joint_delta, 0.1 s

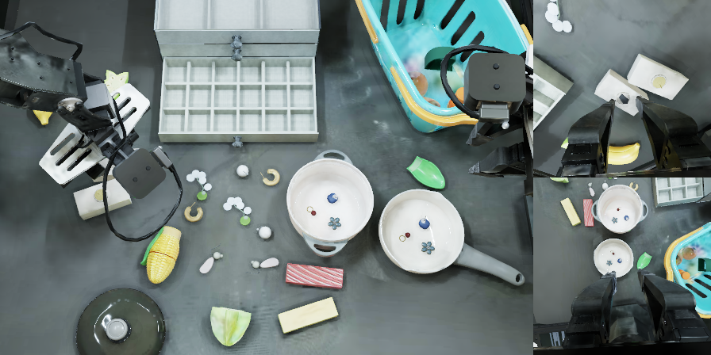R joints -6 -42 41 1 65 0, 18 -237 221, 3 43 -90, 100 -9 -1, 25. L joints 17 -2 42 1 49 57, 88 207 39, 1 0 -100, -74 67 -1, 25. Camera -254 -2 850, 36 -1 -93, 0 -100 1

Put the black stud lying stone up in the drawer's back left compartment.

R500500500500500500499 L503516505501486498501
